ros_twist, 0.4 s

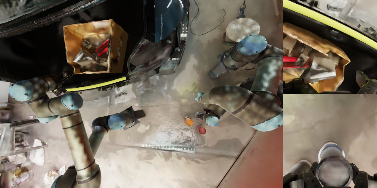R -312 -108 188, 0 -1 -100, -64 -77 1, 63. L 379 542 860, 47 2 -88, -2 100 2, 87. Camera -86 63 1444, 21 19 -96, -47 -84 -27

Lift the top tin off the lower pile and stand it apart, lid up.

right_twist: {linear: {x: 0.000, y: 0.001, z: 0.055}, angular: {x: 0.00, y: 0.00, z: 0.00}}
right_gripper: {position: 0.023}
left_twist: {linear: {x: 0.000, y: 0.000, z: 0.000}, angular: {x: 0.00, y: 0.00, z: 0.00}}
left_gripper: {position: 0.088}
